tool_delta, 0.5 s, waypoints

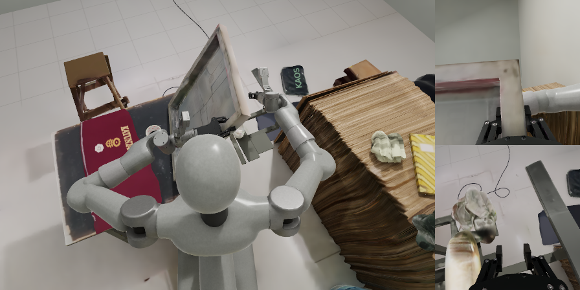R 198 1097 910, -18 65 74, 98 6 18, 31. L 48 805 524, 95 -23 19, 20 2 -98, 31. Camera 1244, 0 88 48, 100 0 0

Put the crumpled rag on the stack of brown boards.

R451384578500498510501 L500500500500500500469
